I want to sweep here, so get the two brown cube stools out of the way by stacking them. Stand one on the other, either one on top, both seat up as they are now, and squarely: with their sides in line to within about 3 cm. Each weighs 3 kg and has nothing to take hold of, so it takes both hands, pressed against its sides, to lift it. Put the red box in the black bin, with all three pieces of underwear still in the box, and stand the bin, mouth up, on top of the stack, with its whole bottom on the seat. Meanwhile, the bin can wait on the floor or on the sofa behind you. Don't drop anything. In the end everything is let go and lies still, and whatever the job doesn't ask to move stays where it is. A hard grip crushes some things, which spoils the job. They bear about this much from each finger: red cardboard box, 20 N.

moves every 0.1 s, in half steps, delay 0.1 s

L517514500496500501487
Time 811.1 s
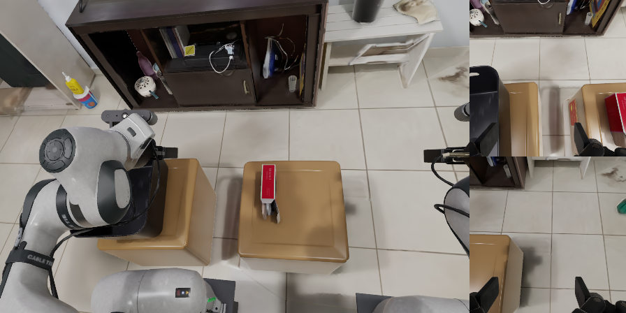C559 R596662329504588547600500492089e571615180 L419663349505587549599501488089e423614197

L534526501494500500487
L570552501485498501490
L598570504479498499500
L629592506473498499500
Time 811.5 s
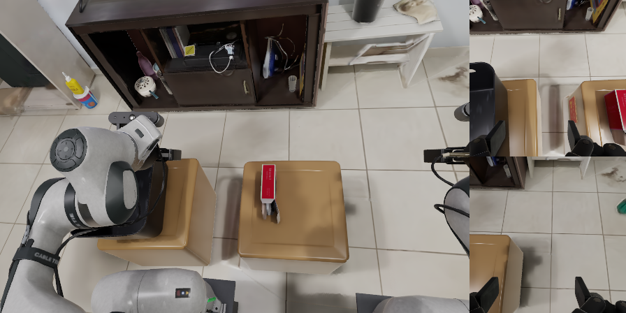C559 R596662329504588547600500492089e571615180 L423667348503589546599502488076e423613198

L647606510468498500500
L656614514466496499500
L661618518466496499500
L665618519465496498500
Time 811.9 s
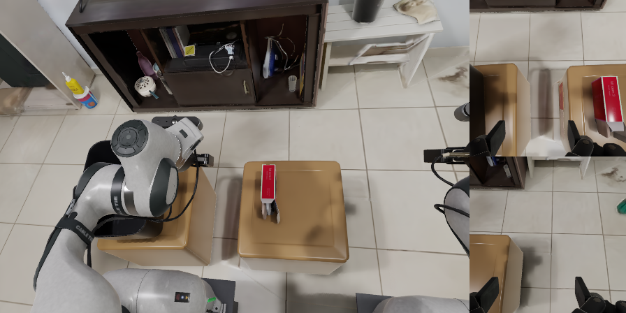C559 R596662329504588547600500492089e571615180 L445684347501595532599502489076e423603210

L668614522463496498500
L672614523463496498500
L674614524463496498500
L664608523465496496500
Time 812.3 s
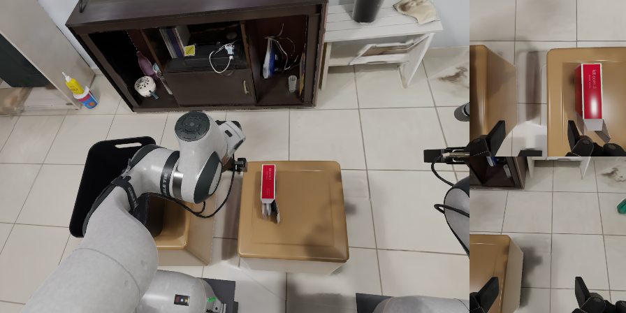C559 R596662329504588547600500492089e571615180 L466700347499599517599503490076e427592231

L653600521465496496500
L621578523472496497500
L595560524480496497500
L559536527488496498500
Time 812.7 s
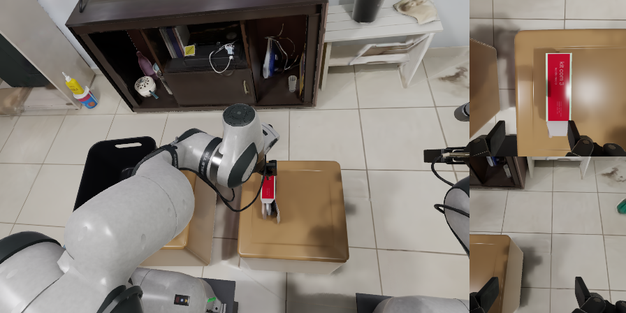C559 R596662329504588547600500492089e571615180 L484713346500600502600501490076e432586254

L534518524494498500500
L518504521
L511498518
L508496513
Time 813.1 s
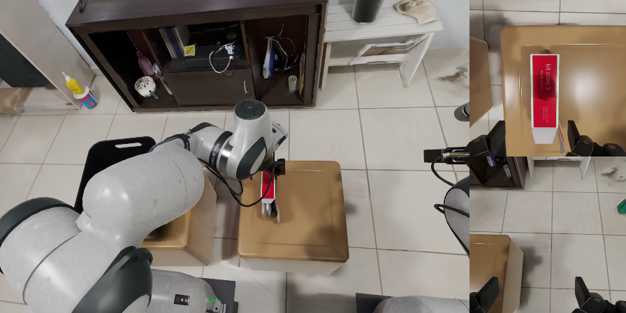C559 R596662329504588547600500492089e571615180 L487716348500600499600499491076e434586262

L507496511
L507498509
L504500506
L503502503
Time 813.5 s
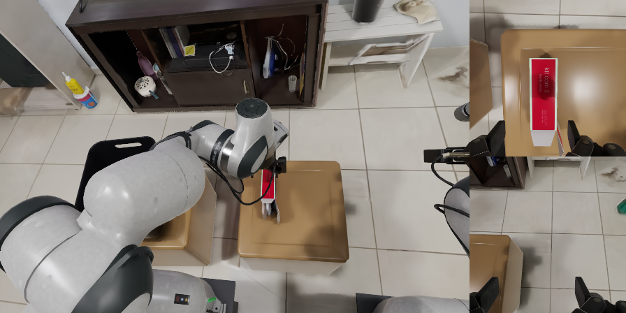C559 R596662329504588547600500492089e571615180 L488715349500600500600500491076e434586263

hold
hold
hold
L497498497
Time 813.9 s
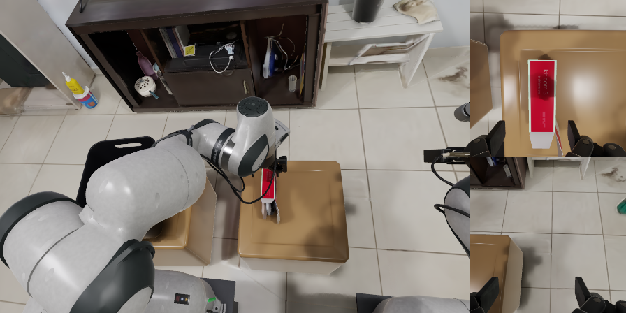C559 R596662329504588547600500492089e571615180 L489716350500600500600500491076e434587264

L497496497
L497496497
L498496499
hold
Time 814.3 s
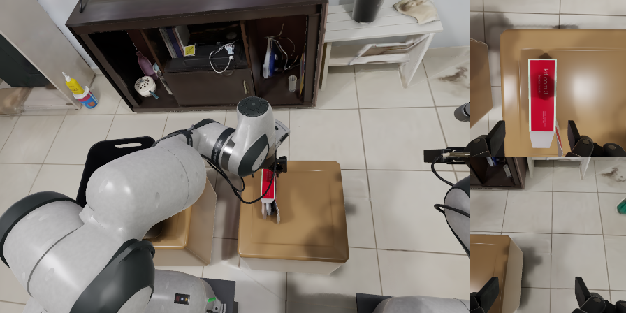C559 R596662329504588547600500492089e571615180 L488716349500600499600500491076e434587264

hold
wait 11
L499522497
L499544496
L499576496
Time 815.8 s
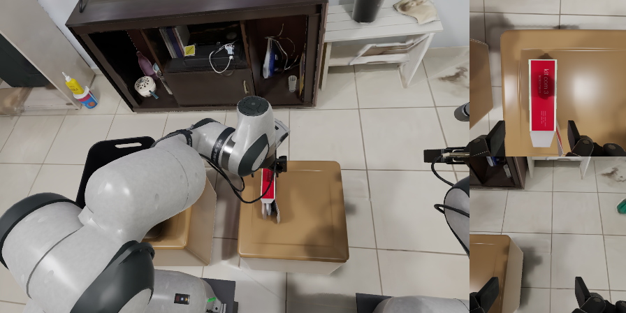C559 R596662329504588547600500492089e571615180 L488715349499600499600501491076e434587264

L503604497
L509612499
L513610498
L515602501
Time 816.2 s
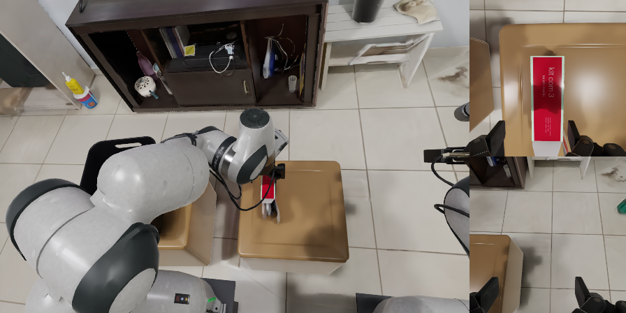C559 R596662329504588547600500492089e571615180 L486728348497600500600503491076e435588272

L516594503500498494500
L516582503500498494500
L514572503500498494500
L511552504500498494476
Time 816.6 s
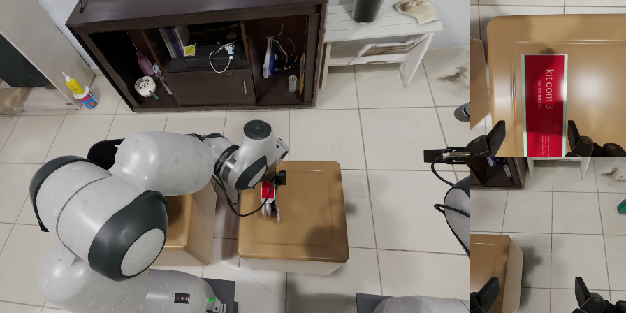C559 R596662329504588547600500492089e571615180 L487739348498600499600502491076e435590282

L511536504502498494476
L513522505501498496479
L511514504501498496490
L511512504
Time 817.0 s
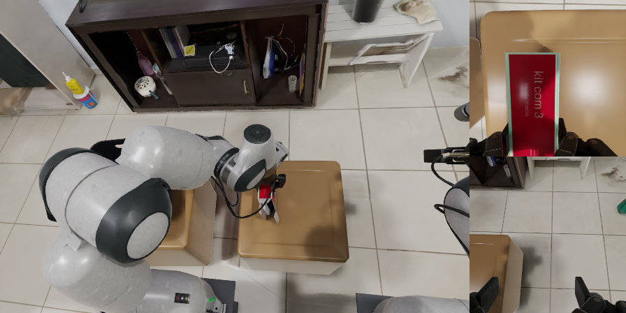C559 R596662329504588547600500492089e571615180 L487741348499600499600501491052e435591286

L509514503
L509512503
L508512503
L506510502
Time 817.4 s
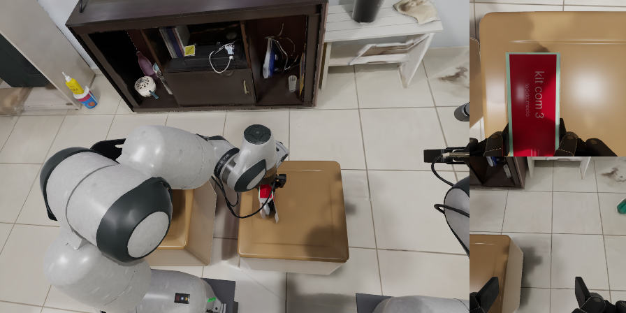C559 R596662329504588547600500492089e571615180 L488742348499600500600501492052e436591287

L504510501
L504508501
L504508501
L504508501
L504508501
L502508501
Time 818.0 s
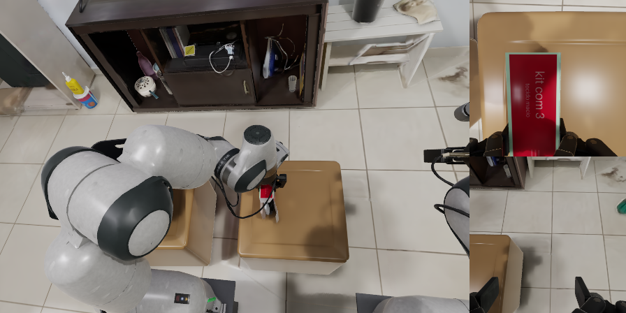C559 R596662329504588547600500492089e571615180 L488742348500600500600500492052e436592287

L502506501
L502506501
L502506501
L502506501
L500484500
L500462500
L500432500
L500404500
L497370497
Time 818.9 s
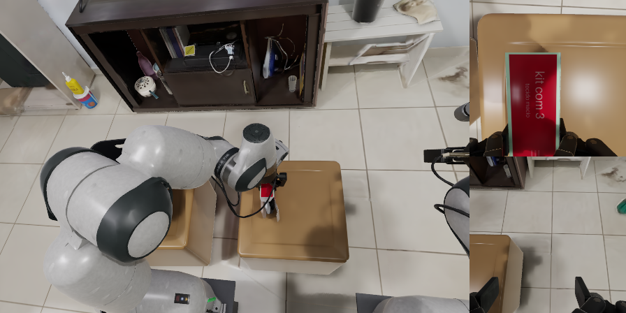C559 R596662329504588547600500492089e571615180 L488740349501600499600499493052e435591285

L499348491
L496318486
L496300482
L472292482
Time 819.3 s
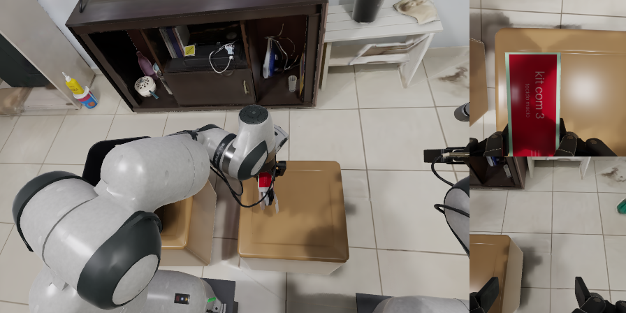C559 R596662329504588547600500492089e571615180 L488722351500600499600500494052e434588271

L451294483
L403328488
L369362493499502497500
L341412494
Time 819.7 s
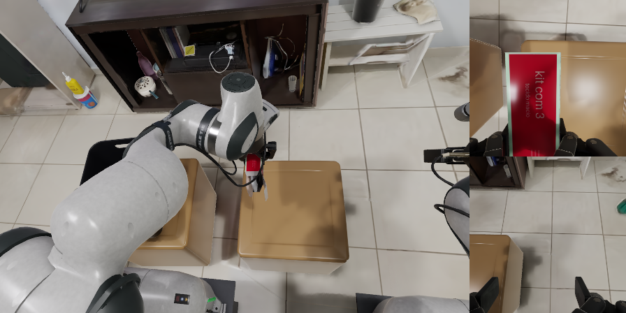C559 R596662329504588547600500492089e571615180 L479695353498600501600502494052e431586252

L326446495496500494500
L318476494
L312492492496500499500
L313496490
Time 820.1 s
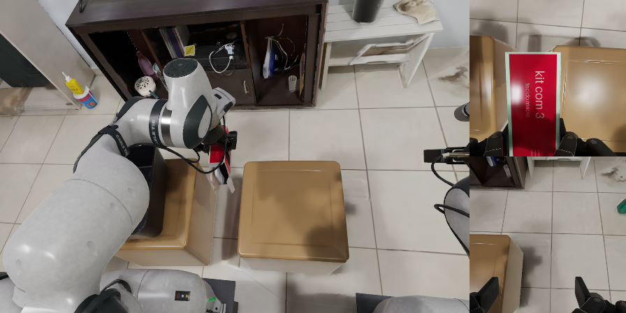C559 R596662329504588547600500492089e571615180 L452686357500600501600500497052e428587243

L315496489
L320494489498502499500
L321492487
L322494487
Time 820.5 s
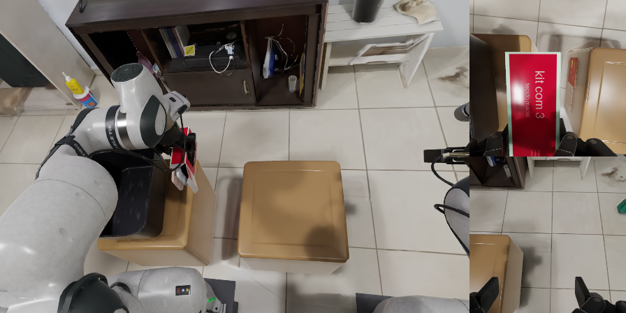C559 R596662329504588547600500492089e571615180 L419687358499600500600501500052e426587243

L324496488499502497500
L325498492
L323496498
L322496502501502498500
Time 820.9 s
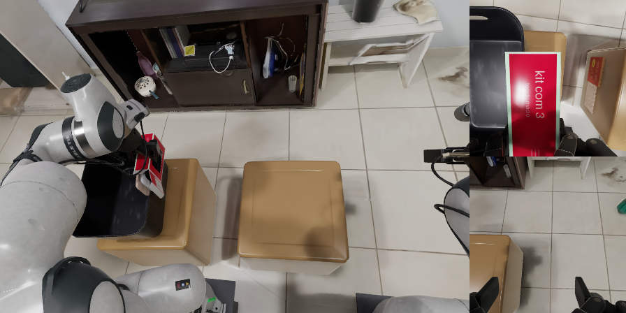C559 R596662329504588547600500492089e571615180 L390688356500600500600500502052e423587245

L320496506
L337496507
L351494510498504499500
L386494511
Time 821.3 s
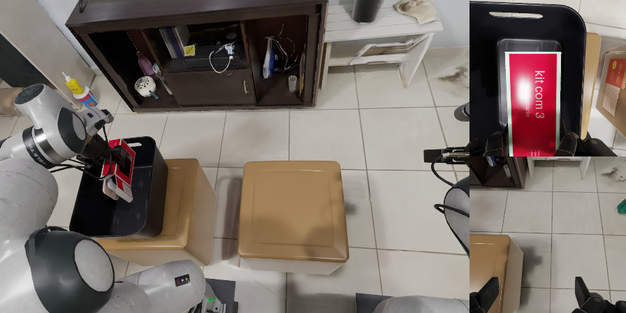C559 R596662329504588547600500492089e571615180 L367689354500600501600500504052e420586252

L413492514
L452490515498506499500
L478488514499506497500
L496486511501506498500
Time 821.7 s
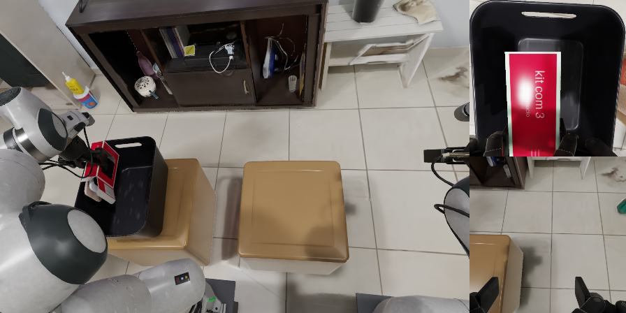C559 R596662329504588547600500492089e571615180 L353690355499600500600501505052e417586259

L504484508501508498500
L507484505501508496500
L507484505501506496500
L508486503
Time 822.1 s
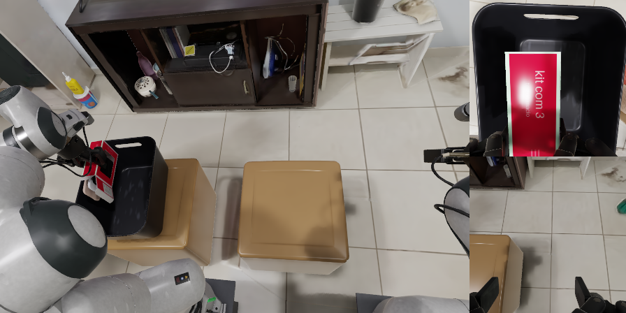C559 R596662329504588547600500492089e571615180 L352690356499600500600501504052e416586260

L510488501
L511492499
L511496499
L509498499
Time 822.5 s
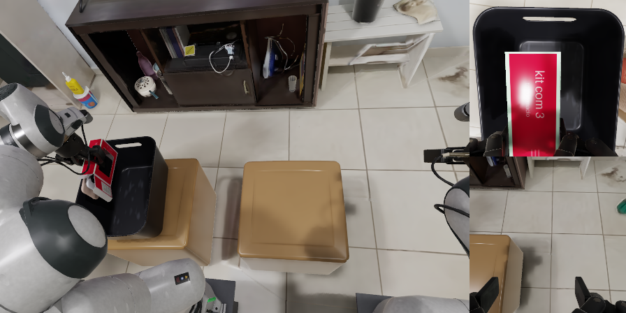C559 R596662329504588547600500492089e571615180 L352688356500600500600500502052e416586260

L505500498
hold
hold
hold
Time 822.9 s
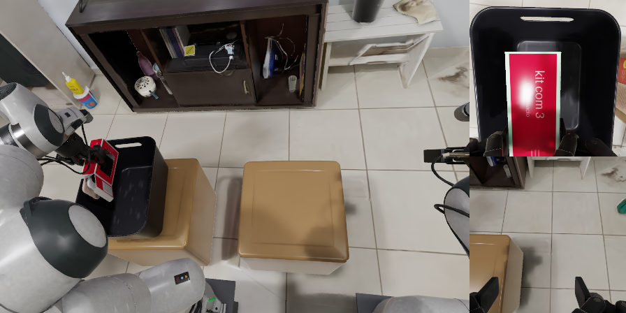C559 R596662329504588547600500492089e571615180 L353688356501600500600499502052e416586261

L503520499
L504540499500502500500
L507580498
L506614502501504503500
L503654503
L501678503
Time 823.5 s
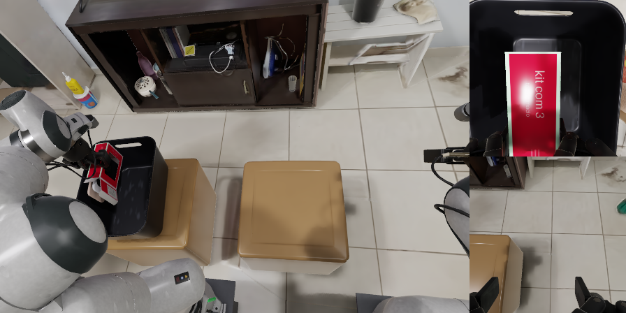C559 R596662329504588547600500492089e571615180 L354699356501600499600499501052e415586265

L499684502
L495678502
L491650501
L489624502
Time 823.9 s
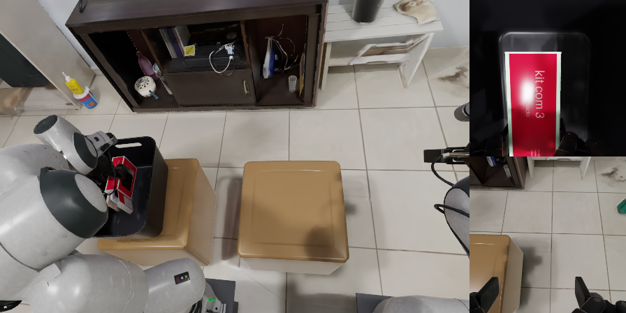C559 R596662329504588547600500492089e571615180 L355724355501600499600499501052e411589276

L490590503
L492566504
L494552504
L496544505
